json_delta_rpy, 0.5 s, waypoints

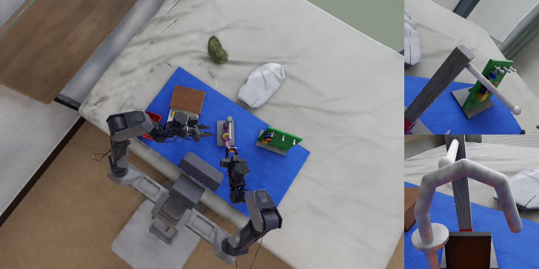R 351 -85 175, 69 48 -55, 54 -84 -7, 37. L 363 58 244, 54 -74 -39, -42 -64 64, 50. Camera 208 -14 1204, 13 9 -99, 55 -83 -1

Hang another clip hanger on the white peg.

{"right": {"position": {"x": 2.7, "y": 10.8, "z": -1.1}, "rotation": {"roll": -1.7, "pitch": -4.2, "yaw": 2.0}, "grip": 0.00}, "left": {"position": {"x": -0.5, "y": -12.1, "z": -32.8}, "rotation": {"roll": 24.2, "pitch": -24.4, "yaw": -21.1}}}
